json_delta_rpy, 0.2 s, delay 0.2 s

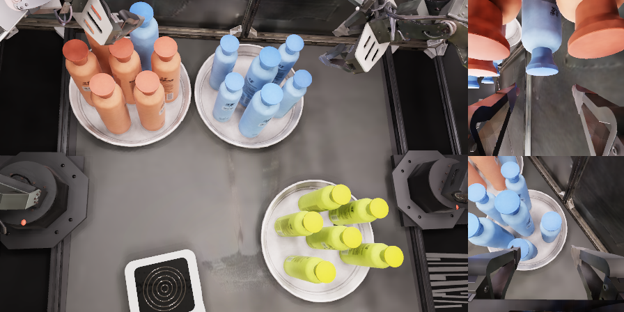R 256 -122 259, 31 46 -83, 83 -56 0, 65. L 323 265 250, 47 -68 -57, 83 56 2, 65. Camera -109 192 846, 23 -18 -96, -5 -98 17

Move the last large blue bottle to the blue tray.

{"right": {"grip": 1.00}, "left": {"position": {"x": -0.2, "y": 0.1, "z": -0.3}, "grip": 0.99}}
